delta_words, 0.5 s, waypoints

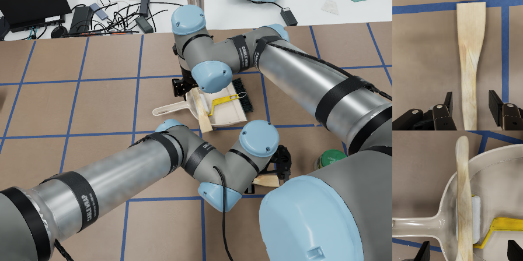R -27 713 450, 3 100 1, 96 -3 26, 88. L 110 775 192, 0 100 0, -1 0 -100, 45. Camera 824, -4 91 41, 100 5 0

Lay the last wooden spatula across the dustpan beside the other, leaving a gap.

R right 177 up 11 near 20 tipaway 1 cw 32 tipleft 1 close 1 L right 0 tipaway 0
